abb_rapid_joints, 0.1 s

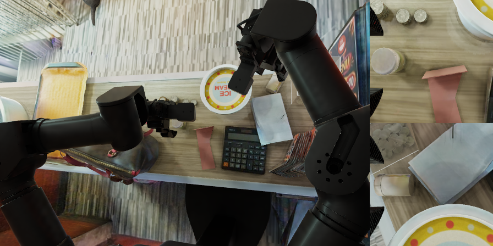R joints -100 -27 107 -49 -4 -41 89, 555 -248 107, -7 -20 -98, 46 86 -21, 56. L joints -112 26 -107 -110 65 74 -35, 409 80 92, 0 0 -100, -100 0 0, 69. Camera 306 -204 844, 12 30 -95, 3 -95 -30
T_ROB_R: MoveAbsJ [-99.8,-27.1,107.1,-49.2,-3.8,-40.7,89.2], vmax, fine, tool0;
T_ROB_R: g_MoveTo 56.4;
T_ROB_L: MoveAbsJ [-112.2,25.6,-106.7,-110.0,65.4,73.9,-35.3], vmax, fine, tool0;
T_ROB_L: g_MoveTo 69.3;

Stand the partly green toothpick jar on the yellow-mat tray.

T_ROB_R: g_MoveTo 55.3;
T_ROB_L: MoveAbsJ [-109.8,25.2,-107.5,-109.0,64.6,73.1,-33.5], vmax, fine, tool0;
T_ROB_L: g_MoveTo 67.9;
